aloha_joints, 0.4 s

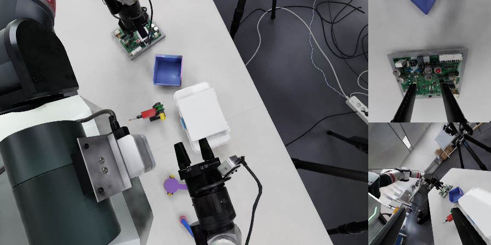R joints -4 -40 15 -131 72 -50 63, 209 -7 372, 9 99 -7, 65 -11 -75, 87. L joints -40 78 -81 -63 -59 -30 15, 214 547 69, 1 -1 -100, -99 -17 -1, 47. Camera 182 -23 918, 6 14 -99, 91 -40 0
[-0.698, 1.367, -1.415, -1.102, -1.023, -0.521, 0.268, 0.54, -0.076, -0.705, 0.268, -2.280, 1.250, -0.870, 1.106, 1.00]

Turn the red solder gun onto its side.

[-0.698, 1.367, -1.415, -1.102, -1.023, -0.521, 0.268, 0.55, -0.067, -0.718, 0.320, -2.321, 1.276, -0.808, 1.178, 1.00]
